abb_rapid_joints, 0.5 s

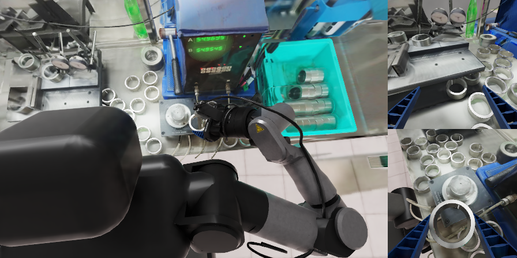R joints 35 -66 -35 -144 77 -64 46, 222 -210 169, 27 62 -74, 92 -40 0, 67. L joints 54 14 27 -134 -69 -43 -9, 237 311 136, 91 -28 -30, -30 -95 -1, 101. Camera 46 -179 844, 22 -2 -97, -10 -99 0
T_ROB_R: MoveAbsJ [34.6,-65.7,-35.0,-144.1,77.4,-64.4,46.2], vmax, fine, tool0;
T_ROB_R: g_MoveTo 66.9;
T_ROB_L: MoveAbsJ [53.9,13.6,26.7,-134.3,-68.9,-43.2,-8.7], vmax, fine, tool0;
T_ROB_L: g_MoveTo 101.0;

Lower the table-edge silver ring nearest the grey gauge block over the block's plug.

T_ROB_R: MoveAbsJ [26.6,-72.5,-26.8,-144.3,80.6,-59.6,53.4], vmax, fine, tool0;
T_ROB_R: g_MoveTo 52.4;
